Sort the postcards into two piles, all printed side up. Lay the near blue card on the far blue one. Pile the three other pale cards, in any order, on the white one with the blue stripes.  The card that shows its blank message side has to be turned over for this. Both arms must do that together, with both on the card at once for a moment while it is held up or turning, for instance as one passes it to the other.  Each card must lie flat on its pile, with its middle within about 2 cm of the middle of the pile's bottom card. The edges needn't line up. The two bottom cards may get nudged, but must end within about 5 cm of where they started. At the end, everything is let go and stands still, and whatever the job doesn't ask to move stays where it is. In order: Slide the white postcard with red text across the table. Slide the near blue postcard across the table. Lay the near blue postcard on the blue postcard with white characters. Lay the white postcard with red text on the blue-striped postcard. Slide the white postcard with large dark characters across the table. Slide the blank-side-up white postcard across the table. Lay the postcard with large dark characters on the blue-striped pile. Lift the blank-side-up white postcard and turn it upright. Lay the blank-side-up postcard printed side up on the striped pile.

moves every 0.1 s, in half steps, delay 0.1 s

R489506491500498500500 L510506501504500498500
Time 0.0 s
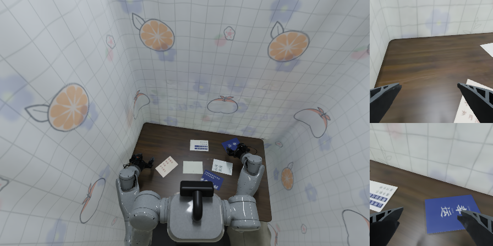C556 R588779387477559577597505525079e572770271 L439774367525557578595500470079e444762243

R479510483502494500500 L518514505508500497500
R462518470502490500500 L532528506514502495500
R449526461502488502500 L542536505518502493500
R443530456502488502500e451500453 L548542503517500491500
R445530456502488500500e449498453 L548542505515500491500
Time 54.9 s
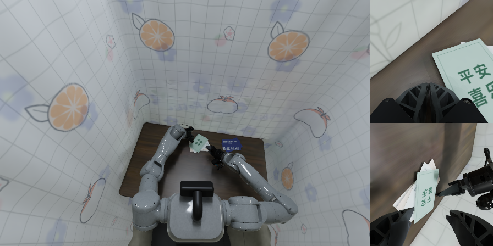C556 R544786385443555561449418525050e623736279 L520805422551579534555500417000e455746328

L506500494
L509500487
L509502483
L509502481
L509502481
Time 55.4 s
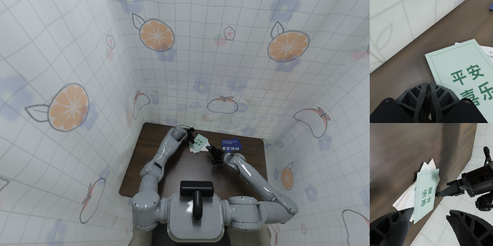C556 R544785385443555561449418525050e623736279 L523805420551579534555500417000e455748327

L507502485
L505502488
L498498496
L494494504
L489470509502500498514
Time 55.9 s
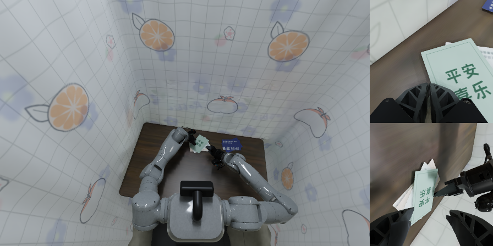C556 R544786385443555561449418525050e623736279 L524805417551579534555500416000e454750325

L487444509502500498509
L476440496504500496515
L469448482507500491509
L460464471507500489516
L460466467505500490511
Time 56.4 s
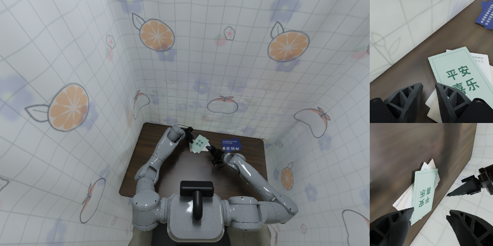C556 R544786385443555561449418525050e623736279 L519794416554576537555501417020e446751322

L460464467505500490516
L460464469507500489511
L460464467507502489516
L460464467505502490511
L464468472505500492513
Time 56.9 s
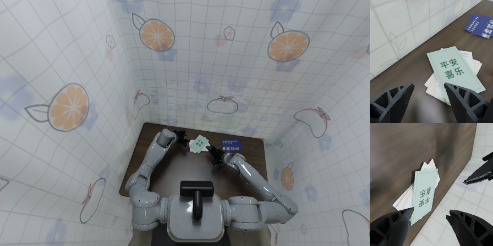C556 R544785385443555561449418525050e623736279 L508784407561568540555500416045e434754312

L470474476505500492508
L483486485504500496505
L494496494
hold
hold
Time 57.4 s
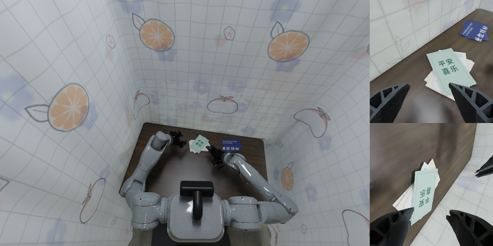C556 R544785385443555561449418525050e623736279 L504780403564564542555500417055e429755306

hold
hold
hold
hold
hold
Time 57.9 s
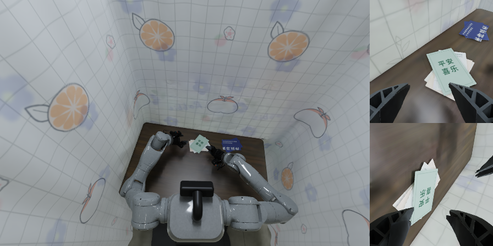C556 R544785385443555561449418525050e623736279 L504780403564564543555500417055e429755306

hold
hold
hold
hold
hold
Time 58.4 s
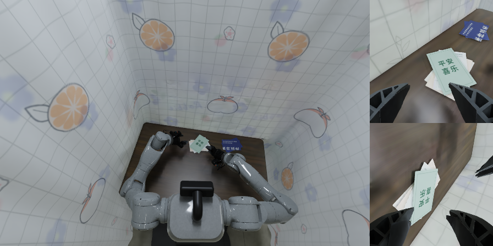C556 R544785385443555561449418525050e623736279 L504780403564564543555500417055e429755306

hold
hold
hold
hold
hold
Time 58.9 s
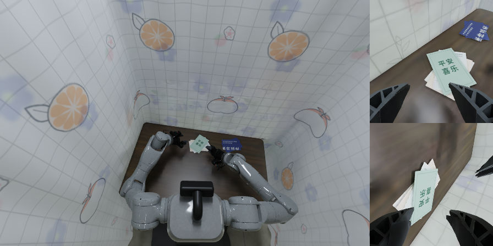C556 R544785385443555561449418525050e623736279 L504780403564564543555500417055e429755306

done
